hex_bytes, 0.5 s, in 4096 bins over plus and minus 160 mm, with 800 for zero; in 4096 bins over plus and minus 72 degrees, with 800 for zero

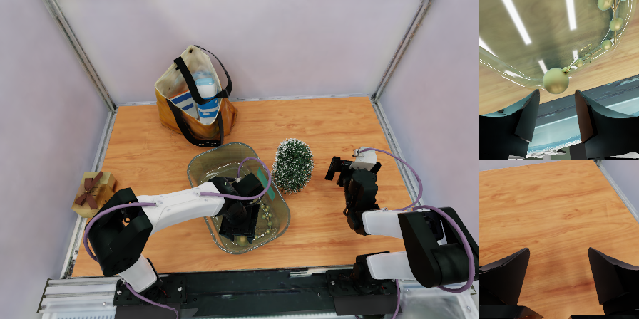R 344 788 488, 18 23 96, 98 1 -18, 88. L -8 824 262, 20 98 2, 96 -19 -18, 52. Camera 872, -1 83 55, 100 2 0

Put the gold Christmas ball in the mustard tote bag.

8008008008008008000007F97E28C87FF8047FE67C
